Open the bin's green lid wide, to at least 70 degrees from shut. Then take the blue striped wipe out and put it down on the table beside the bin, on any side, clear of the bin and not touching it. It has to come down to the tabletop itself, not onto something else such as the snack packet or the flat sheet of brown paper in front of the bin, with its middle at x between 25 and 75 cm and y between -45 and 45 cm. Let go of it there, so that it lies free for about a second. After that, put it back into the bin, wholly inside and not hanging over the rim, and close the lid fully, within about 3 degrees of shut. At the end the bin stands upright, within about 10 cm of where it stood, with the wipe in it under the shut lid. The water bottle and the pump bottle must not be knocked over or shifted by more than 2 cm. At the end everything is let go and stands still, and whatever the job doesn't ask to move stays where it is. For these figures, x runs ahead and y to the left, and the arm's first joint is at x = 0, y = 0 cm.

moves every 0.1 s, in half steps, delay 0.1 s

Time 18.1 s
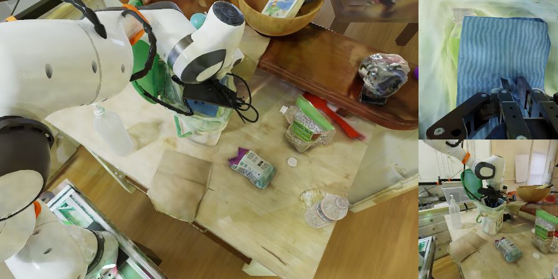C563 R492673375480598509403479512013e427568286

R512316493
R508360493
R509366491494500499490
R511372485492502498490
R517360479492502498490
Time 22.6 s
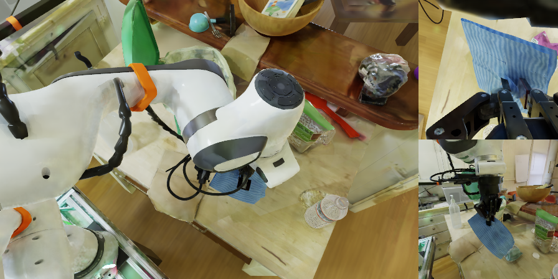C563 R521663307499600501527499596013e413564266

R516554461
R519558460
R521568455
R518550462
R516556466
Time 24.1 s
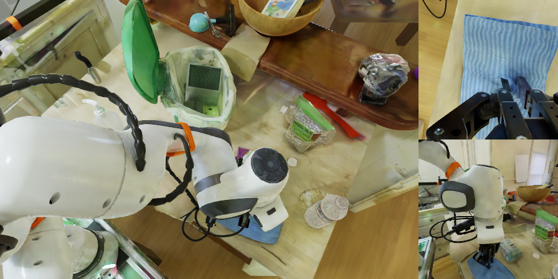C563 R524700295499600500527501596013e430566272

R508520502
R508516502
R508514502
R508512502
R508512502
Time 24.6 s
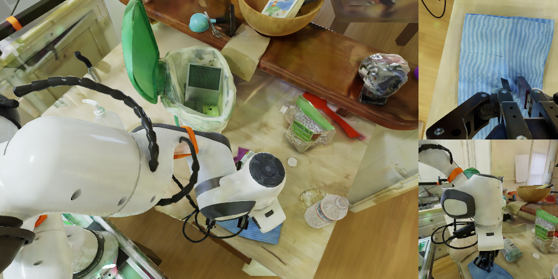C563 R524705295499600500527501596013e433567273

R510508502
R510502502
R510498502
R510494502
R509492504
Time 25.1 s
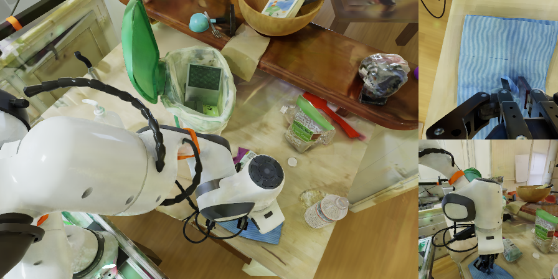C563 R524707295499600500527501596013e435568274

R507492503
R507492503
R507492503
R505494504
R501496503
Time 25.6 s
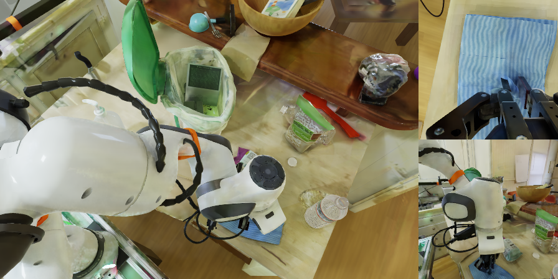C563 R525706295500600500527500596013e435568274

hold
hold
hold
hold
hold
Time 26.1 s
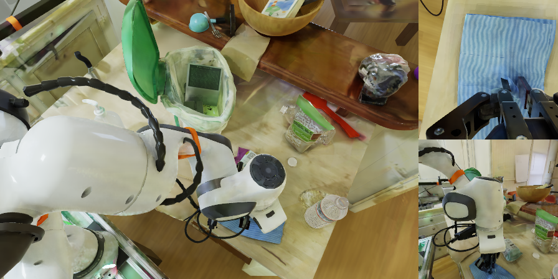C563 R525706295500600500527500596013e435568274

hold
hold
hold
hold
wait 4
R500498500500500500534
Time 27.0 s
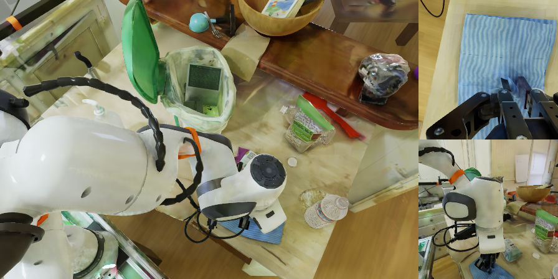C563 R525706295499600500527500596013e435568274

R500496500500500500534
R500496500500500500534
R500494500500500500526
R500492500500500500517
R500490500501500498509
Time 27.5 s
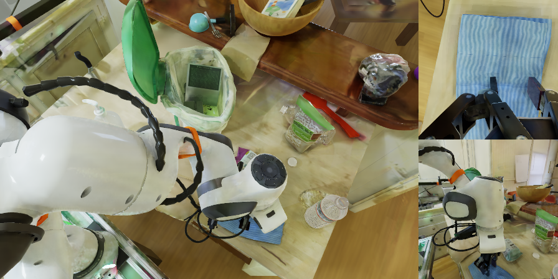C563 R525705295499600500527500596047e434568274

R498464499
R498440499
R496418498
R497406496
R497432496
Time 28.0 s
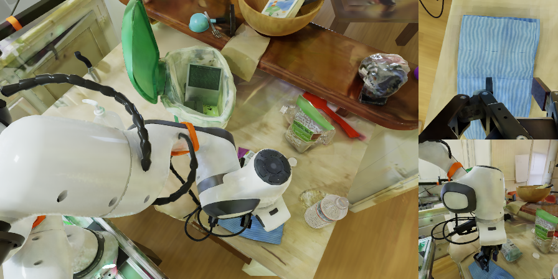C563 R525696296499600502527499596048e430566272

R497460492
R497488492
R498504490494500499500
R498508490494500499500
R500508491494500499500
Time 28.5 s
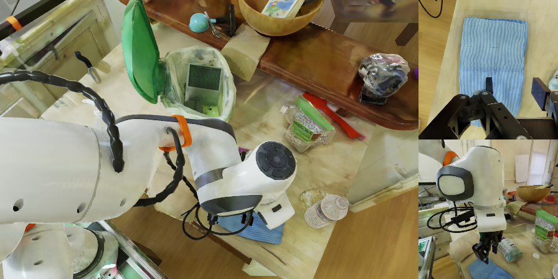C563 R525690296500600502526498597048e425565269

R499508493
R500508496
R499506497
R500504500
hold
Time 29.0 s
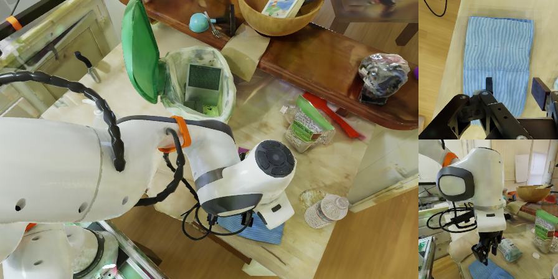C563 R525691295500600500526500596047e425565270

hold
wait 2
R496528494
R489552486
R491552487
R493558483
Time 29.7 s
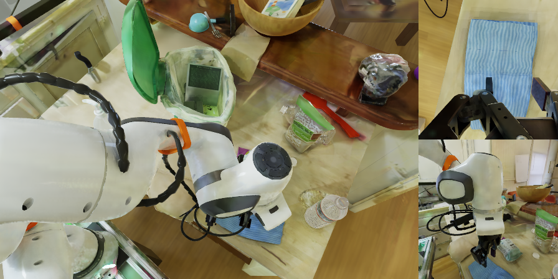C563 R523695294499600499527501596047e427566270

R497552483
R499550484
R500540487
R502534490
R506528492
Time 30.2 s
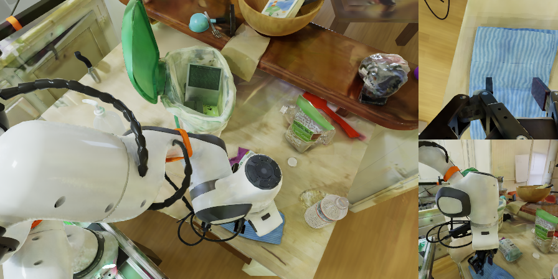C563 R521704292499600498527502596047e430566272

R507526494
R509524495
R509524495
R509522495
R506522496
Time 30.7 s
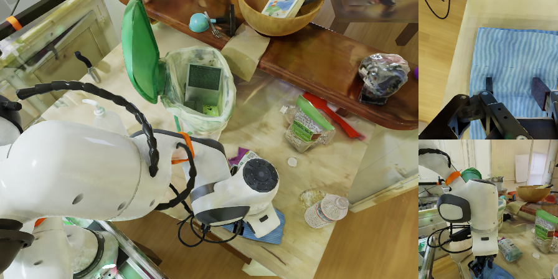C563 R521708292499600498527502596047e433567273

R506516496
R506510496
R508504497
R508502497
R506502496
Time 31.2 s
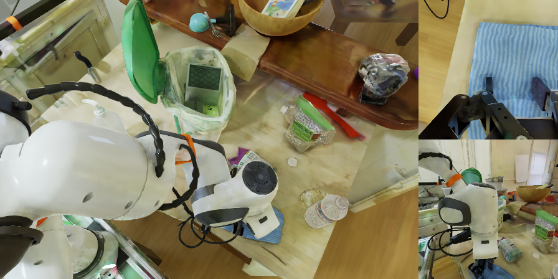C563 R522710292499600499527501596047e435568274

R504502497
hold
hold
hold
hold
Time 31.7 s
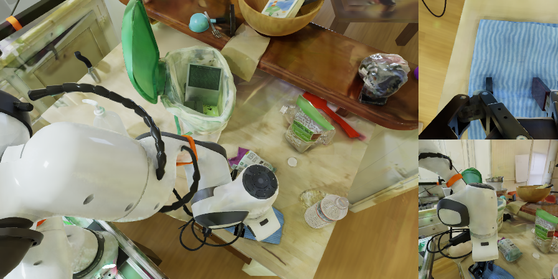C563 R522710291500600500526500596047e435568273

R500500500500500500460
R500500500500500500460
R498502499500500500460
R496504498499500502464
R493506497498500504472
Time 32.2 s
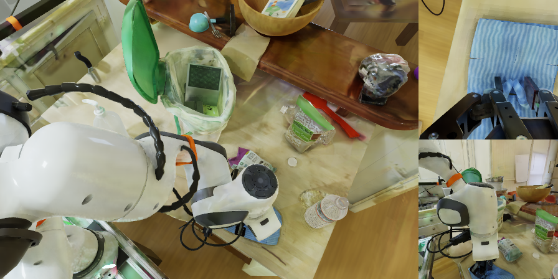C563 R524709292502600501526499596019e434568273

R490510498498500504481
R486516498497500505488
R486518498497500505488
R486518498497500505488
R486518498497500505490
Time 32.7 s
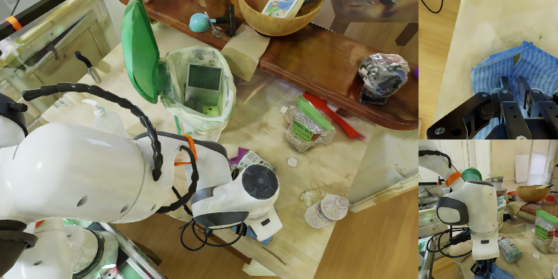C563 R524708291502600501526499596012e432567272

R486518498497500505490
R486518498497500505490
R486518498497500505490
R486518498497500505490
R486518498497500505490
R486518498497500505490
R486518498497500505490
R486518498497500505490
R486518498497500505490
R486518498497500505490
R486518498497500505490
R486470498497500505490
R486422498497500505490
R484378501497500505490
R484344506497500505490
R481328517498494504490
R475326530499486502490
